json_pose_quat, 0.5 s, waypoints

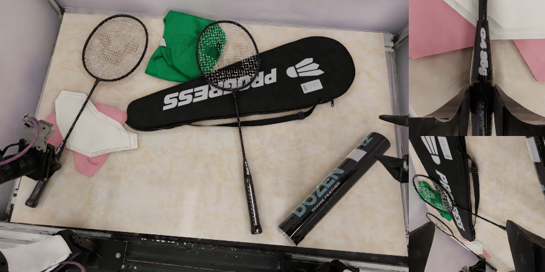R 332 -377 216, 55 13 -83, -81 -17 -56, 86. L 224 459 18, 47 -15 -87, -28 -96 2, 26. Camera 149 3 776, 25 3 -97, 10 -99 -1
{"right": {"position": [0.332, -0.377, 0.216], "rotation": [0.233, -0.743, 0.600, -0.181], "gripper": 0.086}, "left": {"position": [0.224, 0.459, 0.018], "rotation": [0.044, 0.958, -0.134, 0.250], "gripper": 0.026}}

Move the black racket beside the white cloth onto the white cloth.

{"right": {"rotation": [0.234, -0.743, 0.600, -0.183], "gripper": 0.087}, "left": {"position": [0.226, 0.460, 0.018], "rotation": [0.043, 0.957, -0.136, 0.253], "gripper": 0.060}}
